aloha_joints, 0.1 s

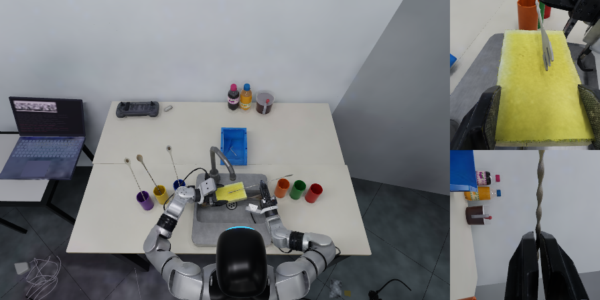R joints -48 -54 79 -20 -13 53 -48, 363 -104 155, 94 25 23, -24 0 97, 4. L joints -46 46 -28 6 -37 22 -55, 329 40 127, 22 -90 -38, -97 -24 0, 58. Camera -86 32 1086, 54 1 -84, 0 -100 -1
[-0.801, 0.808, -0.487, 0.102, -0.637, 0.377, -0.956, 0.70, -0.833, -0.943, 1.376, -0.342, -0.229, 0.932, -0.831, 0.05]

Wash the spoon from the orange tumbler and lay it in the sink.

[-0.801, 0.807, -0.487, 0.102, -0.636, 0.377, -0.955, 0.42, -0.832, -0.938, 1.368, -0.341, -0.230, 0.941, -0.832, 0.00]
